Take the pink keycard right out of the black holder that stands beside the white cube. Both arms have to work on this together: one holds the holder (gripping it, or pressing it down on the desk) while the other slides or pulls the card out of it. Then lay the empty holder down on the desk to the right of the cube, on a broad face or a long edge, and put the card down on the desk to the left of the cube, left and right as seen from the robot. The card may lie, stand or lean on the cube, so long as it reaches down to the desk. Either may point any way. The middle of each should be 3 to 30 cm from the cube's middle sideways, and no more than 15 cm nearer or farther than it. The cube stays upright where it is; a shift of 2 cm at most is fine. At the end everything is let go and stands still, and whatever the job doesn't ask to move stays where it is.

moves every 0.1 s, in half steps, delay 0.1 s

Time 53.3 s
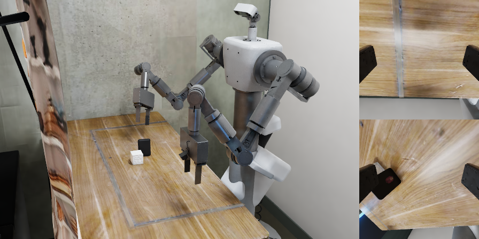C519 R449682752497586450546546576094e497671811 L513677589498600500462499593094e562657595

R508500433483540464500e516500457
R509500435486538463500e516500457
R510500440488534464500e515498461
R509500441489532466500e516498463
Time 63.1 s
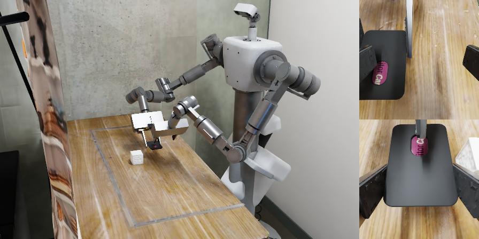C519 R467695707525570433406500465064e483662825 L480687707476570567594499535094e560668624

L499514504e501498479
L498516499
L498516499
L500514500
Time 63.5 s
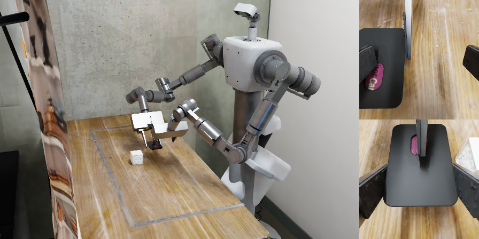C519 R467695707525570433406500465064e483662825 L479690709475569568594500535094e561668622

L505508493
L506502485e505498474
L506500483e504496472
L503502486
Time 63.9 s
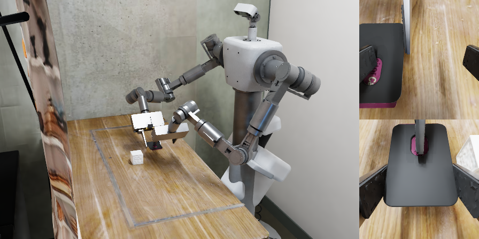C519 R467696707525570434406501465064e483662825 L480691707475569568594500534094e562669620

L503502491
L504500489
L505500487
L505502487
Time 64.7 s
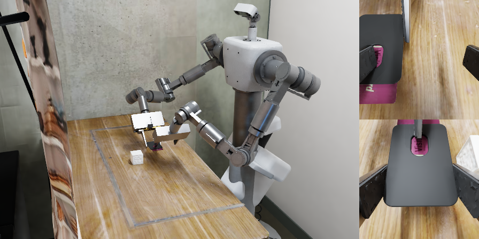C519 R467696707525570434406501465064e483662825 L482690704476570568594500534094e563668616

L500484500
hold
hold
hold
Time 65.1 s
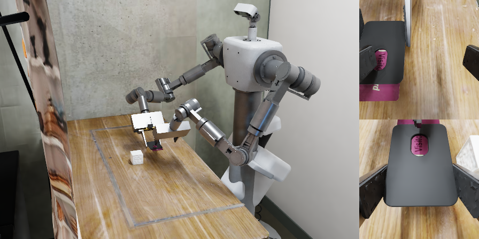C519 R467696707525570433406501465064e483662825 L482687703476570568594500534094e561667615

hold
L482506474e494492487
L446514427e484474462
L438510413e482468457
L468500454e491482478
L493498491
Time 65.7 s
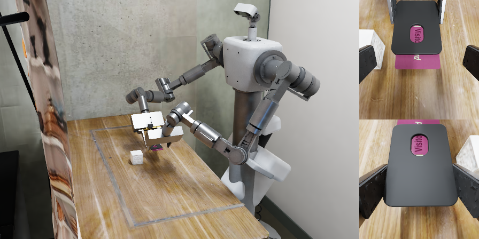C519 R467696707525570433406501465064e483662825 L473690691476570567594499535094e559663610

hold
hold
hold
L500512504498500499482
L501522509496500499482
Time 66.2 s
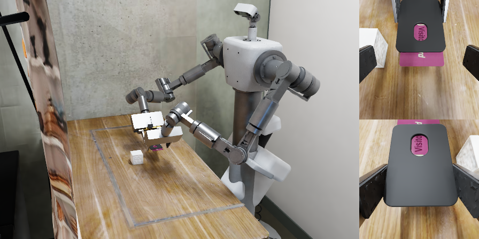C519 R467696707525570433406501465064e483662825 L472690690476570567594500535089e559663610

L501516509498500499493
L500508504
L500506500
L500504500500500500469
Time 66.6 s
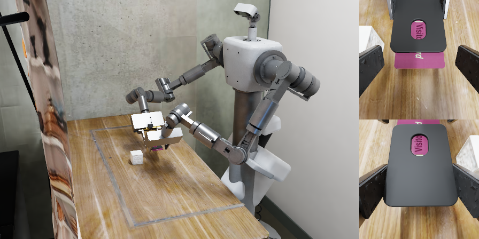C519 R467696707525570433406501465064e483662825 L473692692476571566594499535077e559663611

Re508506495 L500502500499500502469
Re508506495 L500500500499500502487
L500500500500500500494
L500500500500500500494
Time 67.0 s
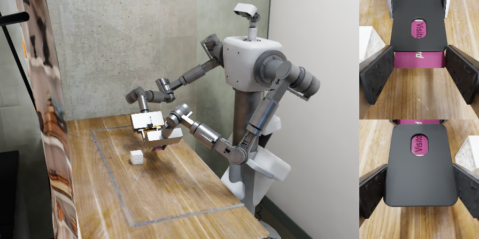C519 R466695707525570433406500465064e483662825 L472693692475570566594500535053e560664611

L500500500500500500494
R496500511 L504500489500500500504
R492500523 L508500477
R490500528 L510502472
R490502528 L510502472
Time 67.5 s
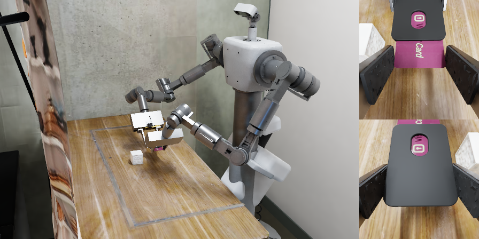C519 R466695710525570433406500465064e483663827 L473692689475570567594500535053e561664609

R490502526 L510502472
R490500526 L512502473
R491500524 L508500477
R494504517 L508504479
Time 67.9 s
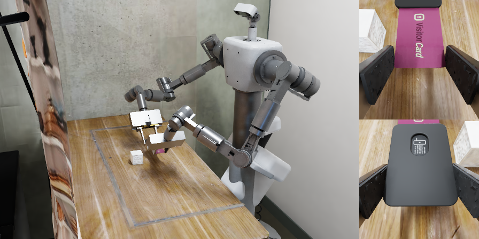C519 R463695715525570433406500465064e483663831 L476693684475571566594500535053e563664605

R496506511502500501490e507506498 L509506476498500499500
R497508509e507506494 L510508474
R497506508 L504504482
R498510506506500502490 L505512487496500499500
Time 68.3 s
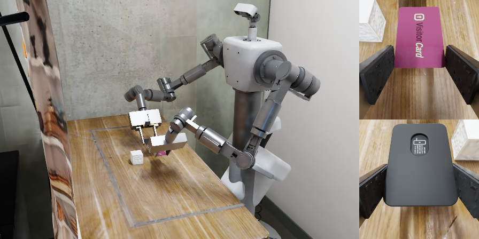C519 R462696718524571433406500466064e484663832 L477694679476571566594500535053e565664602

R498514506508500503490 L505516487
R499514504506500502490 L506516485496500499500
R499510504 L503510491
R499510502504500501490 L500512494498500499500
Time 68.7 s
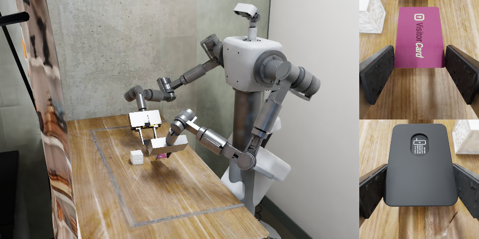C519 R461698719523573436406500466064e484663832 L478696676476573564594500535053e566665601

R499514502508500503490 L501516496496500499500
R499514502508500503490 L501516496
R499512502e506506489 L501514496496500499500
R499512502504498501490e509508488 L501512496
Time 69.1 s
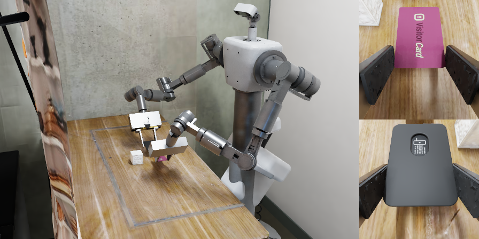C519 R461701719522576439406500466064e483662831 L479700675477575563594500535053e567665601

R501512503506498502490 L501510496
R502508501 L501508498498500499500
R499508502 L501508498
R500508500504500501490 L500508500498500499500
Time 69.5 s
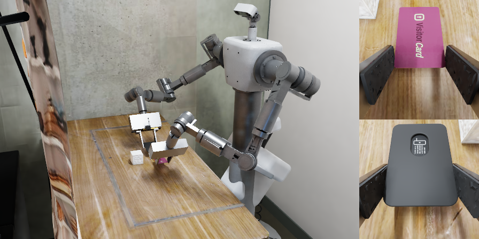C519 R461703719522578441406500465064e484663829 L479702674477576561594500535053e567665601

R500508500 L500508500
R500506500 L499508497498498499500
R499506502504500501490 L500508500
R500506500 L500506500
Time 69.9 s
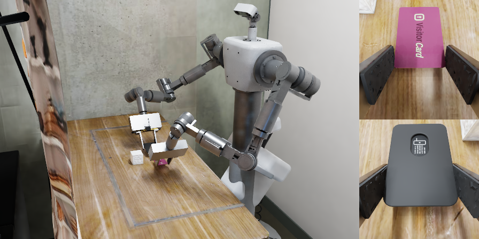C519 R461704720521579443406500465064e484663828 L479704674477577560594500535053e567665601

R500506500e507506492 L500506500498500499500
R502506501e509508493 L500504500
R502504501502500501490 L500504500
R500504500 L500504500
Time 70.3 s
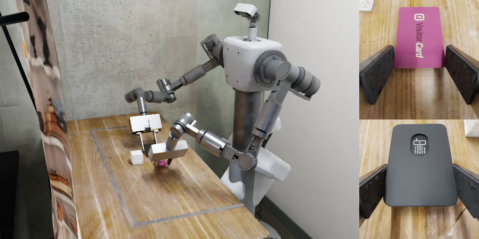C519 R461706720520580444406500465064e485664827 L479705674478577559594500535053e567665601

R500504500502500501490 L500506500
R500504500 L500504500498500499500
R499506502502500501490 L500504500
R499506502 L500504500
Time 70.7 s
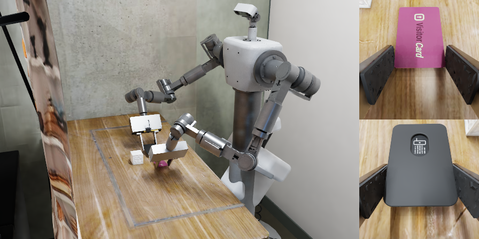C519 R461706720520581444406499465064e485664827 L479706674478578559594500535053e567666601

R500504500504500501490 L498504499
R500504500 L498506499498500499500
R502504501e507506492 L500504500
Re509508493
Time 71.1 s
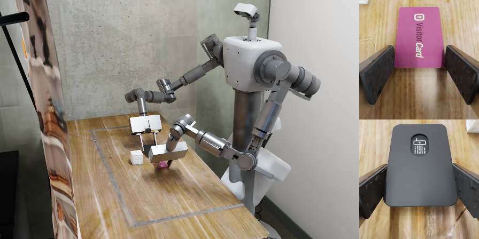C519 R461707720519582446406499465064e484664826 L479707674478578558594500535053e567666602

hold
hold
hold
R500500500500500500521 L500500500500500500522
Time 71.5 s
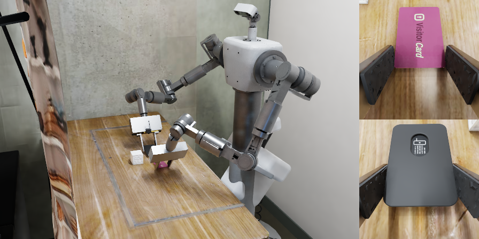C519 R461707720519582446406500465064e485664826 L479707674478578558594500535053e567666602

R500500500500500500521 L500500500500500500522
R500500500500500500513 L500500500500500500508
hold
hold
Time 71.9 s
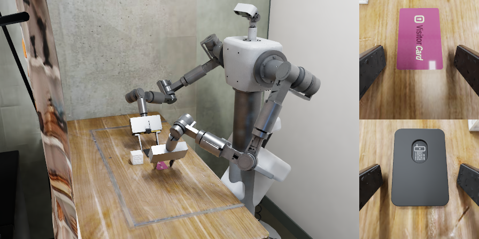C519 R461707720519582446406500465084e485664826 L479707674478578558594500535074e567665602

hold
R499488504 L501490496
R497478508 L503478492
R497474509 L503472492
R495472509 L503472491
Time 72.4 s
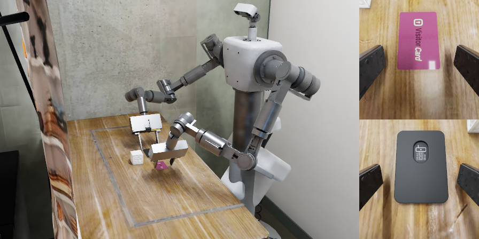C519 R461705721520582446406500465084e485664826 L480704673479579558594500535074e566665601

R495474507 L502474490
R495472507 L502474490
R497472508 L503474491
R497474508 L503474492
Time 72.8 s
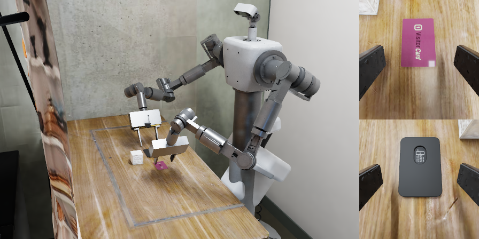C519 R461699722520582446406500465084e483662826 L480699672479579558594500534074e565663599

R498486506e500500494 L500486494
R497498501e505504493
R498500499
hold
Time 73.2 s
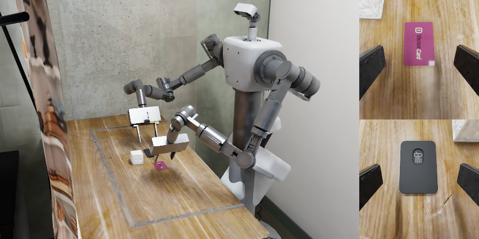C519 R460696723519582446406500466084e482661826 L481696671478578558594500535074e565662598

hold
hold
hold
hold
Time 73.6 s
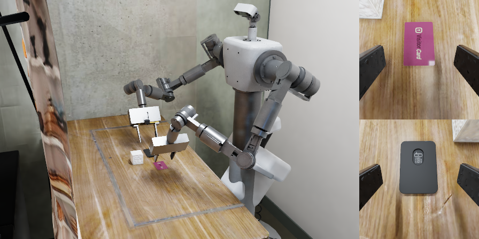C519 R460696723519582446406500466084e482661826 L481696671478578558594500535074e565662598

hold
hold
hold
hold
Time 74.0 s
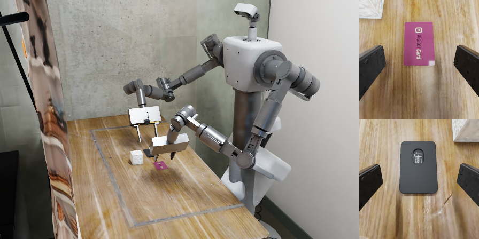C519 R460696723519582446406500466084e482661826 L481696671478578558594500535074e565662598

hold
hold
hold
hold
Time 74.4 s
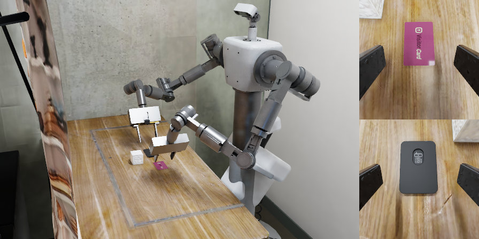C519 R460696723519582446406500466084e482661826 L481696671478578558594500535074e565662598

done
